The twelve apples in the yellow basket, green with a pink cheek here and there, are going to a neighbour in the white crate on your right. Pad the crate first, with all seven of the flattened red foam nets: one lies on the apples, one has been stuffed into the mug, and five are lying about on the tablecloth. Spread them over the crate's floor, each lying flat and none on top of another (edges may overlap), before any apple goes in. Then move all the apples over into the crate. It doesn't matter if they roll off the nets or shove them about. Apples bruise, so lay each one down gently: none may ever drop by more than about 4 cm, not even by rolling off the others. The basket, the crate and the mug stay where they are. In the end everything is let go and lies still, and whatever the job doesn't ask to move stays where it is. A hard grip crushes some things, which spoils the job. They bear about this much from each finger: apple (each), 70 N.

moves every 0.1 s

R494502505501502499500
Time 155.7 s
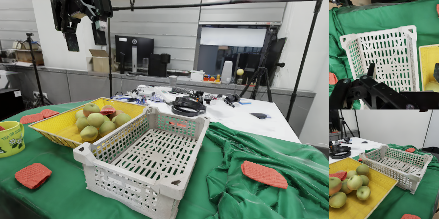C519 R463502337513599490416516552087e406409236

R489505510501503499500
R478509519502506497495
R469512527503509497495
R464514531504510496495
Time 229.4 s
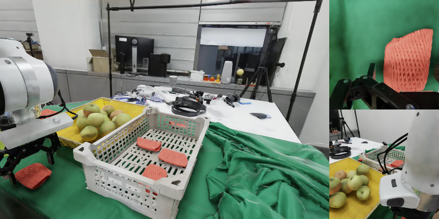C519 R414586343500600500452500412087e429420311

R500506496
R501504495
R501503495
R502503494
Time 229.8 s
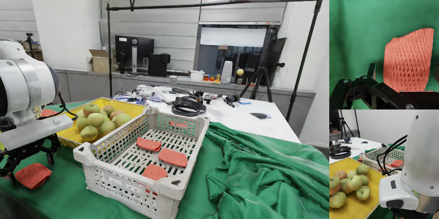C519 R414587343500600500452500412087e429421312

R502503495
R501502497
R500501499500500500460
R499500500500500500460
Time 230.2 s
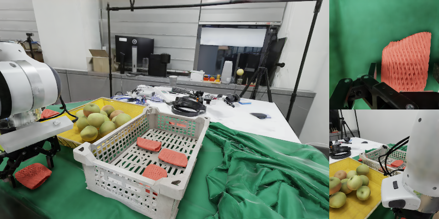C519 R414588342500600500452500412080e429421312

R499500501500500500460
R500500500500500500460
R500500500500500500460
R500500500500500500460
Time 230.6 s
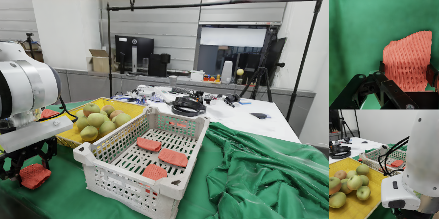C519 R414587342500600500452500412060e428421313

R500500500500500500460
R500500500500500500460
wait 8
R500488500
R500476500
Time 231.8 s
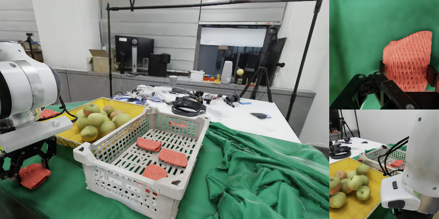C519 R413587342499600500451499413060e429420311

R507454501
R517434499
R531421496499497496490e445444383
R535434489499496495490e436453398
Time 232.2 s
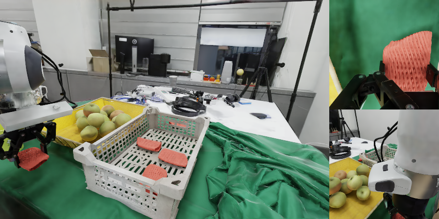C519 R411576348495600502449499414060e434414300

R541429485498495494490e392463385
R535442481498495494490e396472401
R544436484498494495490e391482398
R554430487498493496490e392491400
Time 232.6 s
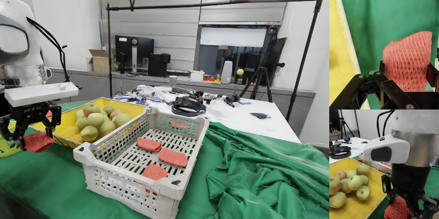C519 R416564350497600500450498413060e423407284

R549442487499494496490e406497417
R550448493500494496490e425502436
R547457500501494496490
R546467503500495497490
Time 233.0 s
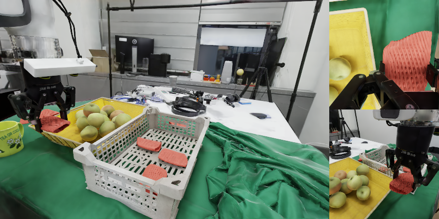C519 R430550350500600501453501411060e406405268

R533480501499497500490
R534487504498497501490
R538491506498497501490
R544492509498497501490
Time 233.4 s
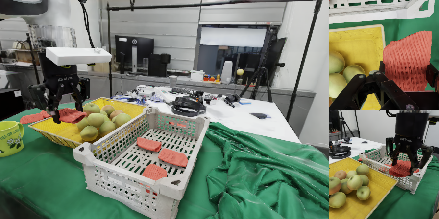C519 R441545353503600502454503411060e405406267

R532496506497497502490
R532500507497497503490
R534502509497497504490
R540502511498497504490
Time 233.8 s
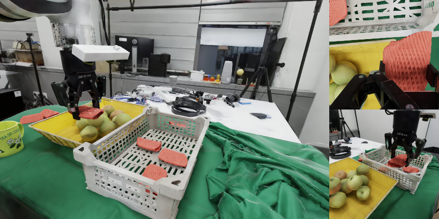C519 R451544356503600501455503411060e411405272

R531503509498497504490
R533504510498497504490
R535504511498497504490
R541503512499497503490
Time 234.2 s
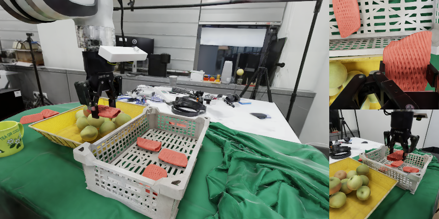C519 R462544360503600501457502410060e420405276

R531503509499498503490
R533505507499498504490
R535506505499497503490
R540506504498497503490
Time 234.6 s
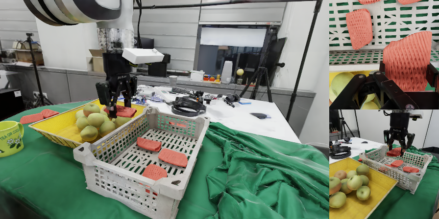C519 R473544362503600501458502409060e431406279

R533520501498497503490
R523534498498498503490
R513546497499498504490
R505538500500499504490
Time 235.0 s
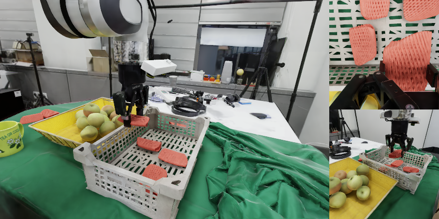C519 R481552361502600499460500408060e444408282

R501540501501499503490
R501541503
R501544503
R500535503
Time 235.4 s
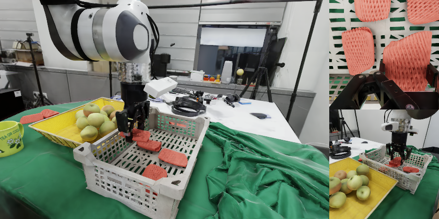C519 R482564360501600500461500408060e455413286

R500533503
R501529504
R502527503
R501525503500499501490
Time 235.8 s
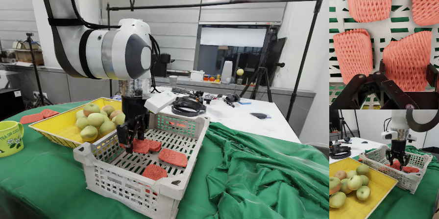C519 R482573360500600500461500408060e461418291

R501518503
R501515503
R502512502
R502511502
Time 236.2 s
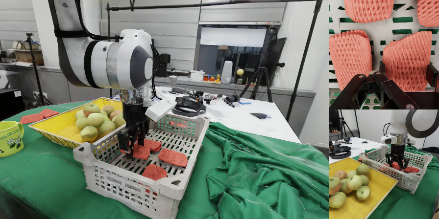C519 R482577361500600499462499408060e464422293

R501511501
R501511501
R500511501
R500508501
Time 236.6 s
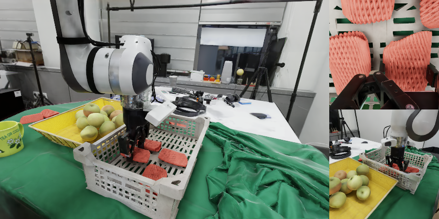C519 R482580361500600499462499408060e466423295

R501505502
R501502502
R502501501
hold
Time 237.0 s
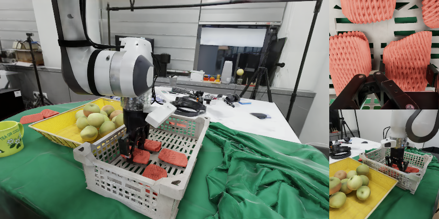C519 R482581361499600499462499408060e466424296

R501500500500500499514
R500500500500500500509
R500500500500500500509
R500500500500500500505
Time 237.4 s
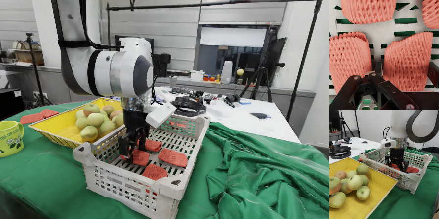C519 R482581361500600499462499408069e466424296

hold
hold
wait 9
R500487500
R500475500
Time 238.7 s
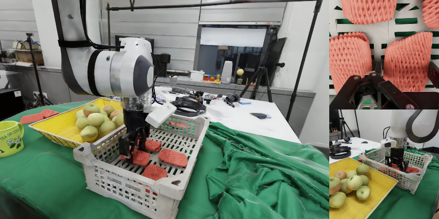C519 R482581361500600500461500408069e465423295

R504455508500496499500
R509437514499492497500
R518433524498489496506
R524435533497487495506
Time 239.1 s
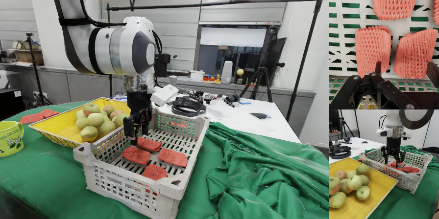C519 R485569368502600502466502406070e462419292

R524452536496488496507
R522467536497490498500
R520480536497491499500
R512491525497493501500
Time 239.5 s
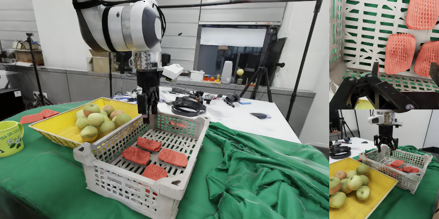C519 R493555381509600502476504403078e459418292

R513498528497493502500
R516501531497493501500
R521501537497493500500
R518502529497494500500
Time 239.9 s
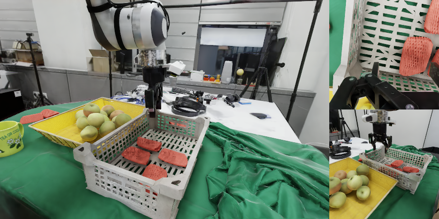C519 R497554391509600502480504402078e462422296

R519503531496494500500
R521503534496493500500
R524503539497492499500
R519503531497493500500
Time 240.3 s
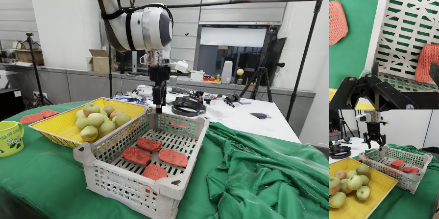C519 R502554401511599502485503401078e466428302

R520504532497494500506
R522504534497494500506
R525503539497493499500
R520503530497494500500
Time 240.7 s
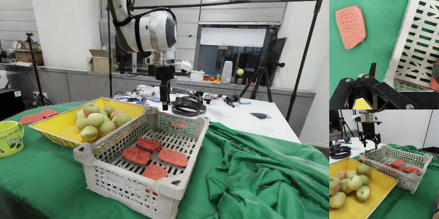C519 R507554411512599502489503401084e469435308

R520505532497494500500
R522507534497494500500
R525508539497493499500
R520507531497494499500
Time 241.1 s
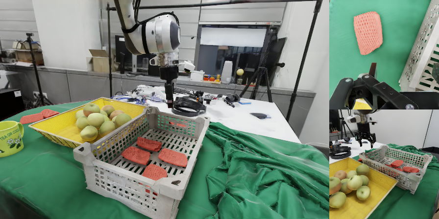C519 R512555421514599502494503400084e470444315

R520512531497494499500
R520514529497493499500
R521515529497493500500
R520514526497494500500
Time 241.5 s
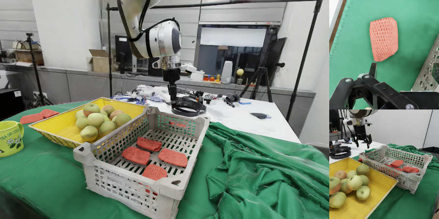C519 R516559430516599502499502400084e470454321

R517512520498495500500
R515512515498495500500
R513511510498495500500
R511510506498496500500
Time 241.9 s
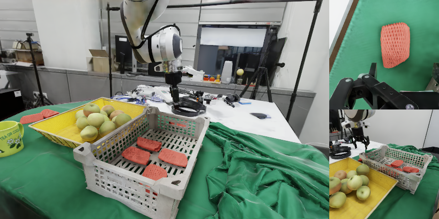C519 R519563435517599502503502400084e469463326

R510509504497496500500
R509508502497497501500
R508508502497497501500
R508508502498497501500
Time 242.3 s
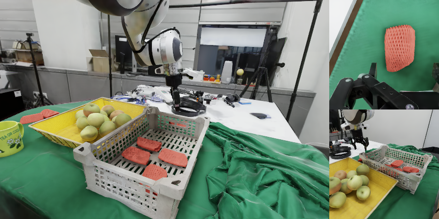C519 R520565437518598502505501400084e469467327

R508507501498497501500
R507504499498497501500
R507502497498498501500
R506500495497498501500
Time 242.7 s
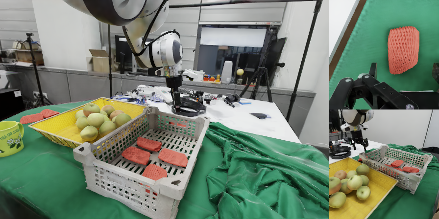C519 R521567439518598503507502400084e468470328

R505499494497499501500
R505499494497499501500
R504500494497499501500
R504500495
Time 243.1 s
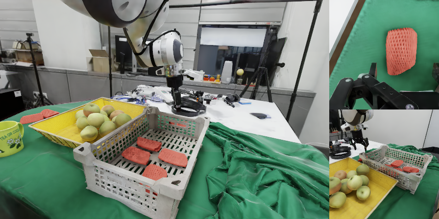C519 R521566438518598502507500400084e468471329

R502501497
hold
hold
hold
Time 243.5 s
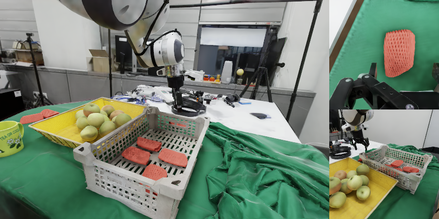C519 R523567437518598500508499400084e468472329

hold
R498499501
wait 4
R504509498
R509519496
R510531496
R510537497501499500500
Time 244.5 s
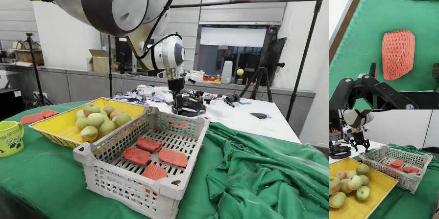C519 R523571436517599499508498400084e468475329

R508532500
R506528504
R506523506503499499500
R505519507503499499500
